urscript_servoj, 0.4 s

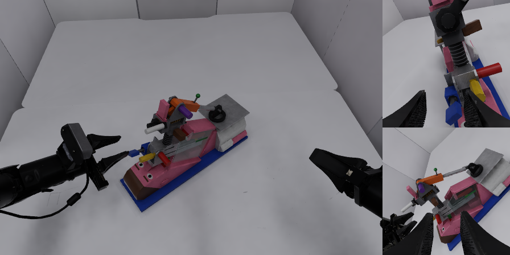R joints 8 34 -28 49 24 -3, 224 -198 321, 83 48 -28, 13 -66 -74, 25. L joints 7 94 -41 80 -59 -21, 368 172 194, 55 -77 -33, -83 -45 -33, 35. Camera 7 37 688, 63 -5 -77, -8 -100 0
servoj([0.1317, 0.5851, -0.4920, 0.8475, 0.4105, -0.0512]) # right
rq_move(191) # right
servoj([0.1204, 1.6397, -0.7220, 1.3906, -1.0233, -0.3609]) # left
rq_move(167) # left

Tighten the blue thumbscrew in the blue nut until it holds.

servoj([0.1866, 1.7041, -0.7078, 1.4375, -1.1012, -0.6500]) # left
rq_move(165) # left
